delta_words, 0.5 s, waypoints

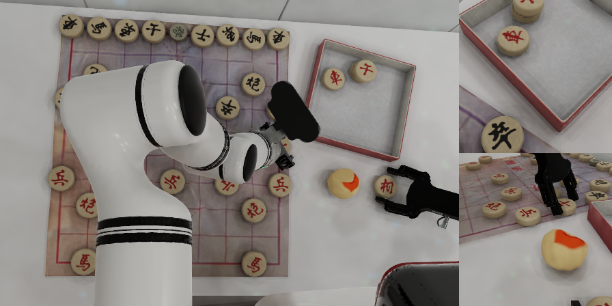R 413 850 87, -74 57 35, 42 0 91, 57. L 194 846 165, 37 90 22, 51 0 -86, 57. Camera 870, 11 98 17, 99 -11 0

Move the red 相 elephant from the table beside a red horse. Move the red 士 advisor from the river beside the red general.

R left 2 down 1 tipaway 0 close 1 L right 1 down 2 near 3 tipaway 0 close 1
